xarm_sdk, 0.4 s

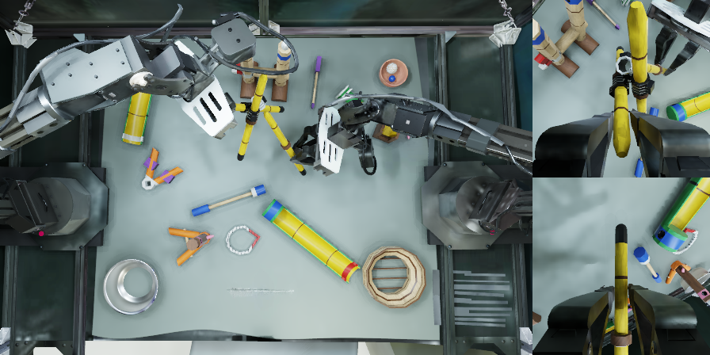R 107 -67 95, -28 57 -77, -88 16 44, 12. L 169 63 265, 4 -39 -92, -81 -55 20, 13. Camera 3 -2 854, 7 0 -100, 0 -100 0
right.set_servo_cartesian([107.3, -66.7, 94.8, 150.3, 27.6, -114.8])
right.set_gripper_position(174)
left.set_servo_cartesian([168.6, 63.4, 264.9, 167.9, -19.8, -51.7])
left.set_gripper_position(175)

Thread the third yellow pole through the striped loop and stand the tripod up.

right.set_servo_cartesian([114.4, -61.6, 101.8, 150.4, 27.7, -114.7])
right.set_gripper_position(0)
left.set_servo_cartesian([168.7, 63.3, 265.1, 167.9, -19.9, -51.7])
left.set_gripper_position(0)
